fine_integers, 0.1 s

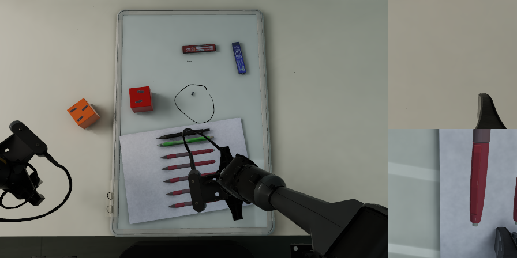R 192 -107 34, 0 -1 -100, 99 13 0, 14. L 223 324 124, -1 -1 -100, -69 -73 1, 40. Camera 164 -17 865, 19 -2 -98, -4 -100 1
19153,-10727,3391,20712,23559,-62,1445,22280,32369,12400,29074,-11596,-39,4026

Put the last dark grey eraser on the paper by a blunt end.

19209,-10673,5293,20838,23464,-15,1622,22297,32386,12396,29087,-11590,-37,3966
